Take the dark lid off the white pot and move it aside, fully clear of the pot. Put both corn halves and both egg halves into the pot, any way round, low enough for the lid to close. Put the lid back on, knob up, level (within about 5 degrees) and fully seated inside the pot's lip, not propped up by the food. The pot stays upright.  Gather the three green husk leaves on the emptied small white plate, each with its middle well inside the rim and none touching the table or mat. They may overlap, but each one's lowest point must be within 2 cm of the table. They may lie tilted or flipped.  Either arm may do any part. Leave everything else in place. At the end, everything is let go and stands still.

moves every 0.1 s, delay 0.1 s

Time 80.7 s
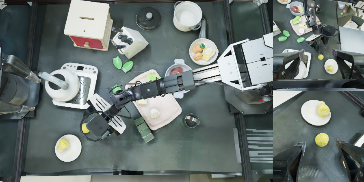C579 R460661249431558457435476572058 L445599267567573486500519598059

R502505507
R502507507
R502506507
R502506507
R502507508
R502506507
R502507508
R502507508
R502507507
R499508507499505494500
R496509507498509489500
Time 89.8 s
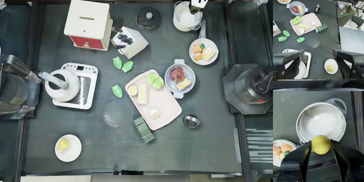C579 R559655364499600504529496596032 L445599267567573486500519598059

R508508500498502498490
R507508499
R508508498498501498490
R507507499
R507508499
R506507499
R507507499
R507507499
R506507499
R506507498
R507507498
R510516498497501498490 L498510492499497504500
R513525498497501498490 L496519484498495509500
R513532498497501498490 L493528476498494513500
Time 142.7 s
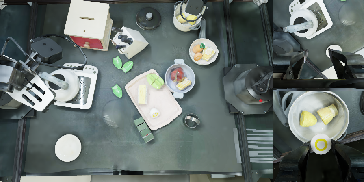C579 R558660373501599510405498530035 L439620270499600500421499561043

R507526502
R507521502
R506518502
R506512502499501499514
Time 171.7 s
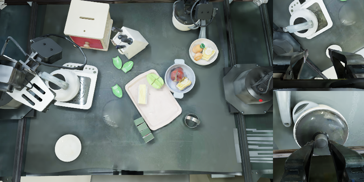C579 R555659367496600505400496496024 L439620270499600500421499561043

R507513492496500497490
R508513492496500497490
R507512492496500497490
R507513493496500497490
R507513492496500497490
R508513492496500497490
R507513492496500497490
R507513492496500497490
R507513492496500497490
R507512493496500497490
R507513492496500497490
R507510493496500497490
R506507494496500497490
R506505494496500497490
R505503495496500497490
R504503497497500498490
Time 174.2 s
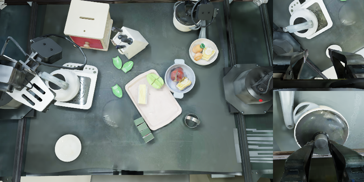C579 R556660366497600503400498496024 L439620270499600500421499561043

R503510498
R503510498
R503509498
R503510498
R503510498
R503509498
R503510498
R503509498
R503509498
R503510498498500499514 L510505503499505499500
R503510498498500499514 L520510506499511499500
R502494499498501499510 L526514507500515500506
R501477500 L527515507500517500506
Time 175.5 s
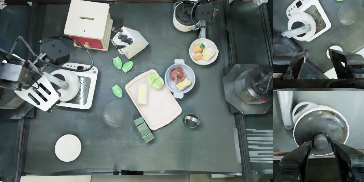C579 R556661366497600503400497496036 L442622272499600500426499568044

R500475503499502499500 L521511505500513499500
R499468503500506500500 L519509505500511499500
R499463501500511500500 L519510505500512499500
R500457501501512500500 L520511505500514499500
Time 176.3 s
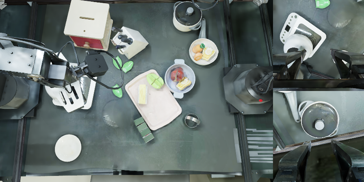C579 R556638365499600501402499520036 L456633276498600499456500590053

R482485485501516500500 L522514505499517498500
R477495480501517500500 L525518506499520498506
R474504478501515501500 L525519507500520499506
R480515480501516501500 L524518506500520498500
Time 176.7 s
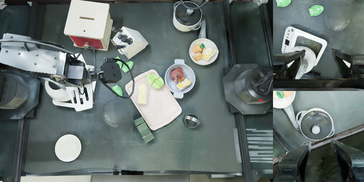C579 R550635360499600502408498540036 L463640278498600499477500597057

R488523483500518501500 L522517506500520498500
R502526493500519500500 L522516506499520498500
R512526499500519500500 L521516506499520498500
R520525506500518500500 L522518507499520498500
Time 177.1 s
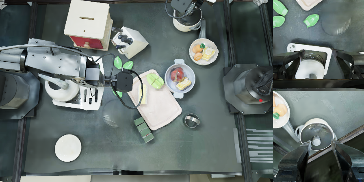C579 R547642355498600503419497559036 L469647280497600499503501600059

R528523511500518500500 L522519506499520498500
R532517512500520500500 L523521506499520498500
R532512508500520500500 L523521506499520498500
R521507504500513500500 L516512504500513498500
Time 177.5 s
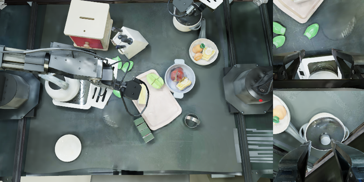C579 R555649358499600503435497576036 L476656282497600499530502596059

R518499498500508500500 L513509503500510498500
R517493493500506500500 L512507502499511498500
R518491491500506500500 L511508502499511498500
R515493493499505500500 L509505502499508498500
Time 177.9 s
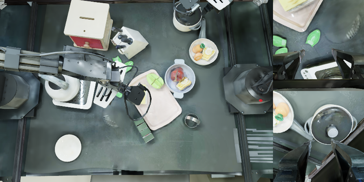C579 R561647358498600504442496582036 L479662283497600499544502590059

R510497496499503500500 L508504501499507498500
R506501498 L508503501500507498500
R504502499 L507504500500507498500
R502502499 L506503500499506498500
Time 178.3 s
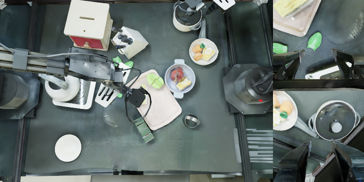C579 R564646357498600504444495583036 L481665284496600499552503585059

R503503498 L506503500499506498500
R502502499 L505503501499506498500
L505502501499504498500
L503499500499502498500
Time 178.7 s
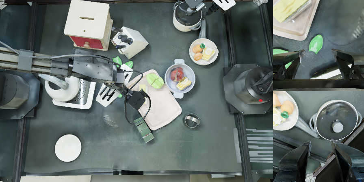C579 R564646356498600504445496583036 L482668284497600499559502581059

L502497499
L502496500
L501496499
L501496499
L501496499
L501496499
L501496500
L500497499
L501496499
L501497499
L501496499
L501496499
L500505500499504499500
L501511500499507498500
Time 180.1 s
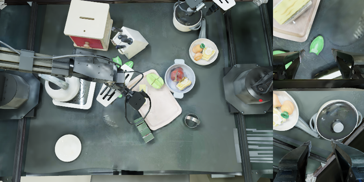C579 R564646356498600503445496584036 L483668284498600499560502580059

L499516500499508499500
L499510500499505499500
L499509500
L498508500
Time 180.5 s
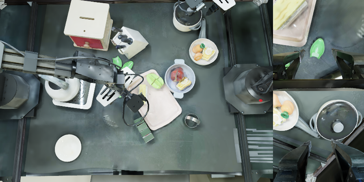C579 R564646356498600503445496584036 L483672284499600499566501575059

L498509500
L498508500
L499507500
L498507500
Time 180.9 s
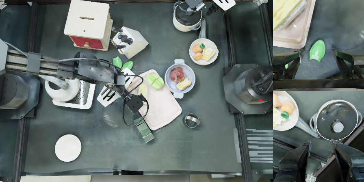C579 R564646356498600503445496584036 L483675284500600498566501575059

L498507500
L498505500
L499502500
L498501500
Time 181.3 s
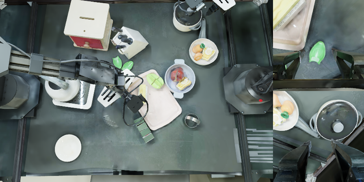C579 R564646356498600503445496584036 L483677284500600498566501575059

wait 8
L498501500
hold
hold
hold
hold
L498500500
L499498500
L499499500500500500460
L499499500500500500460
L499499500500500500471
L498499500500500500489
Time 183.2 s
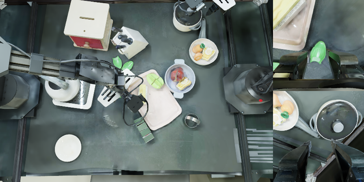C579 R564646356498600503445496584036 L483677285500600499566501575029

L499499499499500500489
L499499500499500500489
L499483498
L500467497
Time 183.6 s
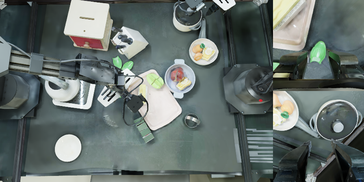C579 R564646356498600503445496584036 L483677285499600498566502575029

L493452485
L485444474500500497490
L478448464500500497490
L471456460
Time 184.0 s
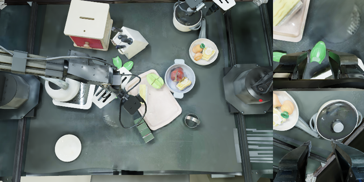C579 R564646356498600503445496584036 L479664280498600498566503575029

L471465465
L473472470
L474477471
L475481471
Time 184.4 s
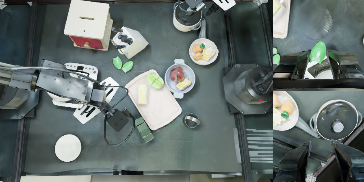C579 R564646356498600503445496584036 L470654269498600499566502575029

L474483470
L473487469
L472491469
L472493469
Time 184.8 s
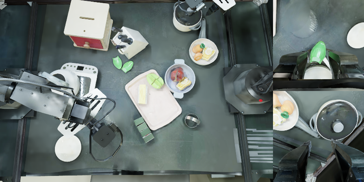C579 R564646356498600503445496584036 L462650259498600499566502575029

L472498469
L472501470
L472504470
L472506470
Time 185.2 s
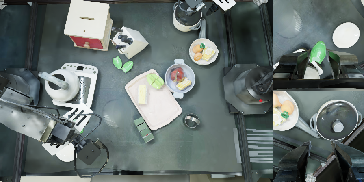C579 R564646356498600503445496584036 L453650249498600499566502575029

L474510471
L474512472
L482508482
L486510485
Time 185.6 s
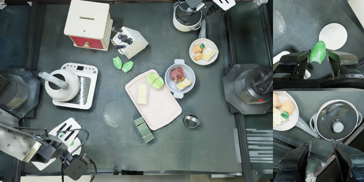C579 R564646356498600503445496584036 L444653239498600500566501575029

L487512486
L486514486
L488511489
L492511494
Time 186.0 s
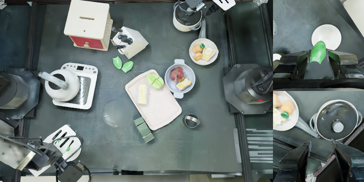C579 R564646356498600503445496584036 L441657235499600499566501575029

L495512496
L494513496
L494512496
L494510497
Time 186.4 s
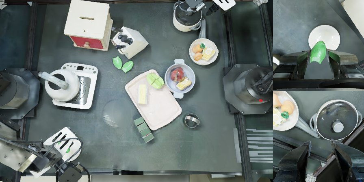C579 R564646356498600503445496584036 L440660233499600499566501575029

L494510497
L495510497
L495510497
L495506498
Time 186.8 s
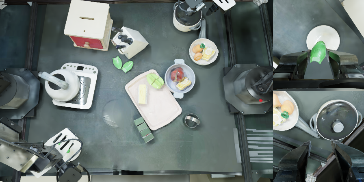C579 R564646356498600503445496584036 L439663233499600499566501575029

L496504499
L496503499
L496502499
L496502499
L496502500
L496502499
L496502499
L497501499
L496502499
L497502499
L496502499
L496502499
L495511499
L494521498
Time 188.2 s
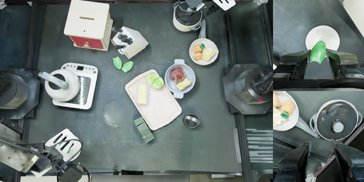C579 R564646356498600503445496584036 L439664233499600499566501575029

L494524498
L494524499
L496520500
L496517499
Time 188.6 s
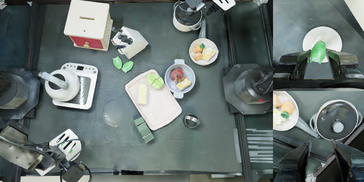C579 R564646356498600503445496584036 L438671232499600499566501575029

L496510499501501501514
L496505499501501501514
L496503500501501501510
L497501499
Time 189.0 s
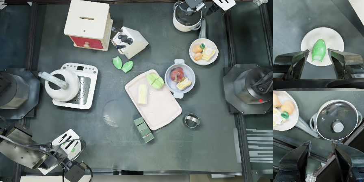C579 R564646356498600503445496584036 L438675232499600500566501575040

L497501499
L497501499
L498501499
L500483499502502500500
L503464500504505501500
L511455508506509501500
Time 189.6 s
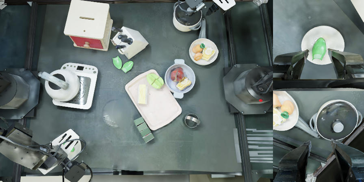C579 R564646356498600503445496584036 L438672233497600502567500575041

L518456518507512501500
L522467525507511501500
L525474530506508500500
L526481531505507500505
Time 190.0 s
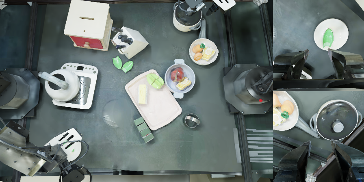C579 R564646356498600503445496584036 L443661239494599512576497564041

L526484531505507500505
L526487532506508501505
L525490532507509502500
L524494533507509503500
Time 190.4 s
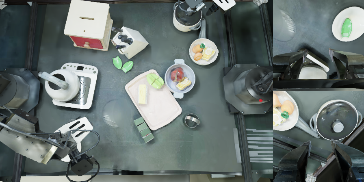C579 R564646356498600503445496584036 L451656251494598519583494556046

L525495534507509503500
L524496536507507503500
L523495535506506502500
L523496535505505501500
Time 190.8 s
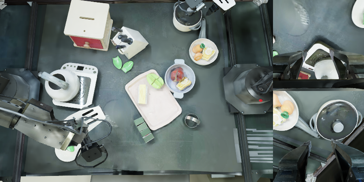C579 R564646356498600503445496584036 L458655263492596528589494546047

L522497536504505502500
L522497536504505502500
L522497536504505502500
L522498536504505501500
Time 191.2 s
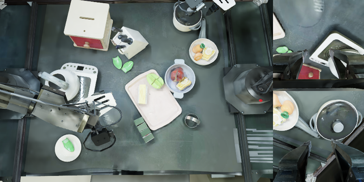C579 R564646356498600503445496584036 L465655275491594533592496539047

L521498536504504501500
L521498536504504501500
L522498537504504501500
L521499536504504501500
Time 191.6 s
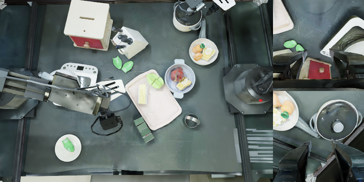C579 R564646356498600503445496584036 L472655288490592538594497533047

L521499536503504501500
L514498524502502501500
L513499522502502500500
L513499520502503500500
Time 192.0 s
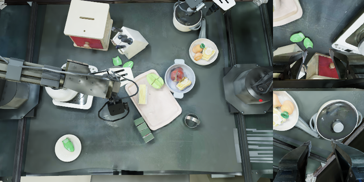C579 R564646356498600503445496584036 L477656299489590541596499530047

L513499522502503500500
L509498516
L507500512502502500500
L506502510503503501500
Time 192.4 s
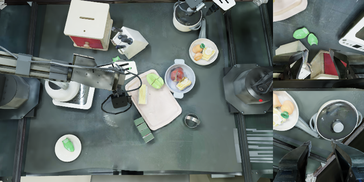C579 R564646356498600503445496584036 L480657305488589543596500527047

L507502510503503501500
L506501509502503500500
L506501509501502500500
L505500508502502500500
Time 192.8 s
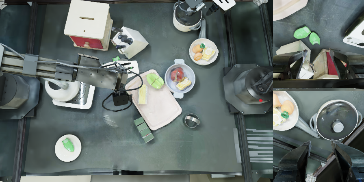C579 R564646356498600503445496584036 L481659308488588546597501523047

L505501508
L505500507502502500500
L504498505
L503496503
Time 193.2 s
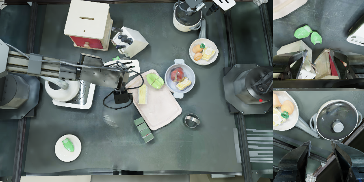C579 R564646356498600503445496584036 L482661310488587548598502522047

L503496501
L502496501
L502496501
L502496501
L502496501
L502496501
L503496501
L503495501
L502496501
L502496501
L502496501
L502506505
L502517509500500498500
L500523511
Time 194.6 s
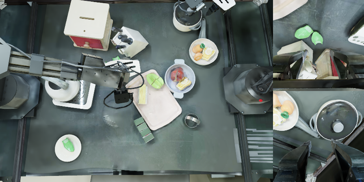C579 R564646356498600503445496584036 L483663311488587548598502521047

L497523510
L497519507
L498513505
L497511505
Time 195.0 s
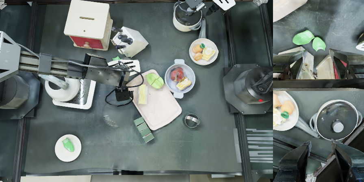C579 R564646356498600503445496584036 L483670314489587548598501520047

L497509504
L497508504
L497507504
L497507504
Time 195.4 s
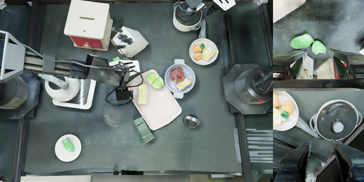C579 R564646356498600503445496584036 L483674315489587548598501520047

L498507503
L498507503
L497504503
L497501502
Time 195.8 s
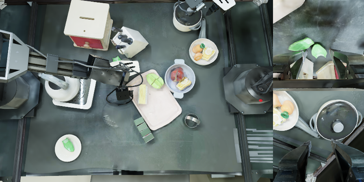C579 R564646356498600503445496584036 L483676316489587548598501520047

L498499501
L497499502
L498499501
L498499501
L497499501
L498499501
L498499501
L497499501
L498499501
L497500501
L498499501
L498499501
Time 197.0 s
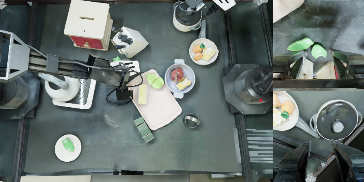C579 R564646356498600503445496584036 L482677316489587548598501521047

L498498501
L497498501499500500469
L498498501499500500469
L499498501500500499481
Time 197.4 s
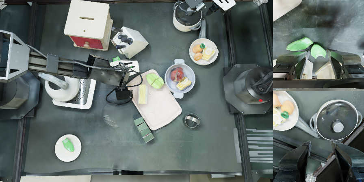C579 R564646356498600503445496584036 L482677316489587548598501521033

L500498501500500499486
L500498500499500500486
L500498500499500499486
L501485496
L502472491
L499469478
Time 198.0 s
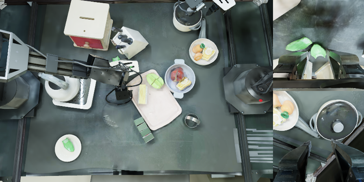C579 R564646356498600503445496584036 L481676316488587548598502521031

L499469468
L496474459500501497490
L492478457
L489481459
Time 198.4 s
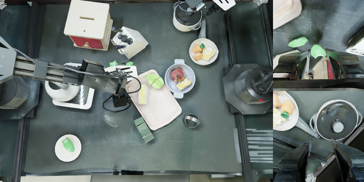C579 R564646356498600503445496584036 L480669307488587547597502522031

L489481460
L487482460
L487483460499500499490
L485483460
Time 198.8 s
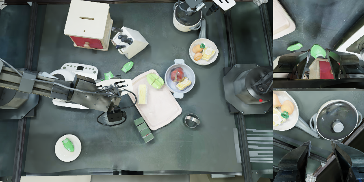C579 R564646356498600503445496584036 L476664294487587548597502523031

L484485461
L483485461
L482485461499501498490
L481486462498498497490
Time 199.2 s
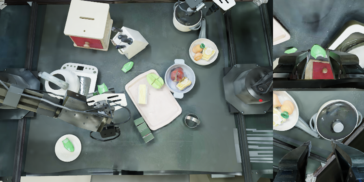C579 R564646356498600503445496584036 L470661281487587547597502523031

L479488462497496497490
L478488463496494497490
L477490463495493497490
L476490463494492497490
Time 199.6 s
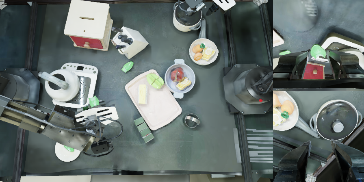C579 R564646356498600503445496584036 L464658268486589544595500530031

L476490463494492496490
L475490464494492496490
L474491464495492497490
L473492465495492498490
